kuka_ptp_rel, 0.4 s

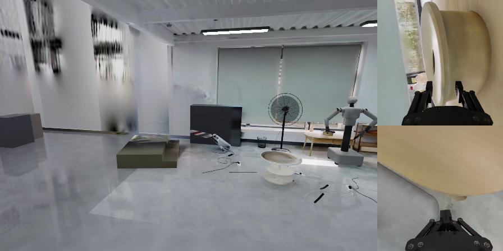R joints -15 53 -56 -82 35 -7 -9, 186 -245 10, 51 33 -79, 55 -84 0, 0. L joints -12 37 72 -60 37 7 38, 416 186 88, 87 -39 -31, -28 12 -95, 38. Camera -4762 2376 1261, 95 21 -22, 22 -98 0

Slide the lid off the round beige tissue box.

R: PTP_REL {A1 -0.92, A2 3.62, A3 0.91, A4 -7.48, A5 1.38, A6 3.45, A7 -2.34}
L: PTP_REL {A1 0.01, A2 -0.03, A3 -0.01, A4 0.05, A5 0.01, A6 -0.07, A7 0.06}
L: GRIP(37.7)
